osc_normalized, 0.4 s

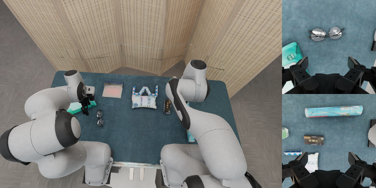R 324 -254 296, -4 1 -100, -100 3 4, 85. L 310 346 135, -25 -6 -97, -95 -15 25, 85. Camera -94 -18 1147, 47 0 -88, 3 -100 1

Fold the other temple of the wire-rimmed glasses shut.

[0.000, 0.000, 0.000, 0.000, 0.000, 0.000, -1.00, 0.004, 0.001, 0.000, -0.005, -0.001, 0.003, -1.00]
